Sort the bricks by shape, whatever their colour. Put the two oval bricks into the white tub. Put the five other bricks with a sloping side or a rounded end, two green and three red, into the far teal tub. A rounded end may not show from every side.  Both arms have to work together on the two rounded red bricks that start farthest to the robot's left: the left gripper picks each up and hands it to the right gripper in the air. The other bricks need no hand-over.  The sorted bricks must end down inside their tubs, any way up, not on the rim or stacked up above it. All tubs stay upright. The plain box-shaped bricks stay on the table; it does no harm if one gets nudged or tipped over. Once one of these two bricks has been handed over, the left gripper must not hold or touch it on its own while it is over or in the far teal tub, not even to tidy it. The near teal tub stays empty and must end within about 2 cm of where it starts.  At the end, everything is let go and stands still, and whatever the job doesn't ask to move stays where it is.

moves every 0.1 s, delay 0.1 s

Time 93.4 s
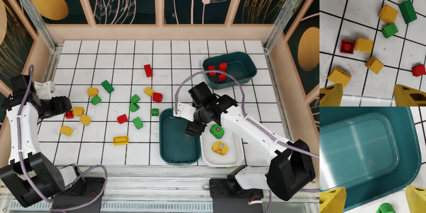C561 R526713349472593522525484596062 L403702359513588546595475521053

R454493519504482504500
R454494518503482504500
R454495518503481504500
R456496516503481504500
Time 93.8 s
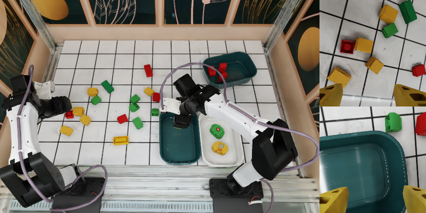C561 R513713357468593519509483598057 L403702359513588546595475521053

R456498513501480503500
R455500511499479501500
R463500507498481500500
R466502504497482500500
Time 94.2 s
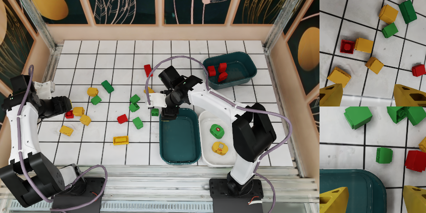C561 R499714365463592515492481598057 L403702359513588546595475521053

R469503502496482499500
R466503503496481499500
R465506504497481499500
R467507503497481498500
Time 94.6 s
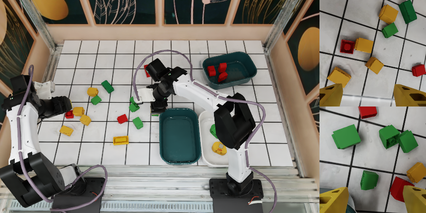C561 R487715372460591510477480595057 L403702359513588546595475521053

R471508502496482497500
R481506497496486497500
R488508493495489497500
R492509490495492497500
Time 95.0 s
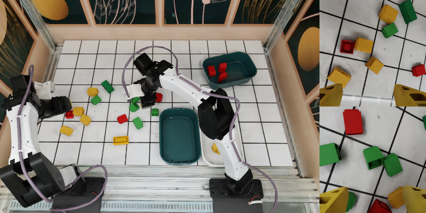C561 R476718378459591506464477590057 L403702359513588546595475521053

R490510493495493498500
R490511493495494498500
R492509492495495498500
R494507491496496498500
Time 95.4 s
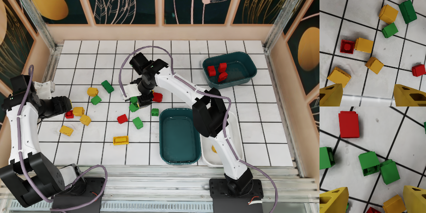C561 R472720380459591505460477589057 L403702359513588546595475521053

R495506490496496498500
R495505491496496498500
R497505491496496498500
R501505489495497497500
